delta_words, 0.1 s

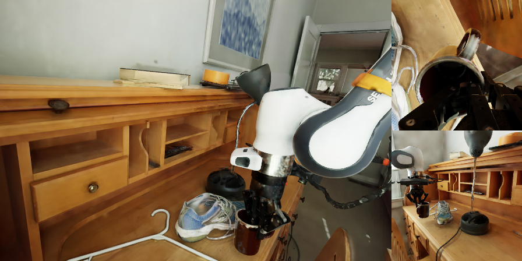R 188 347 397, 3 100 -2, 40 -3 -91, 8. Camera 456, 3 26 97, 100 -10 0

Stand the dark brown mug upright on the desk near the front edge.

R left 2 down 13 away 3 tipaway 1 ccw 3 tipleft 1 close 8
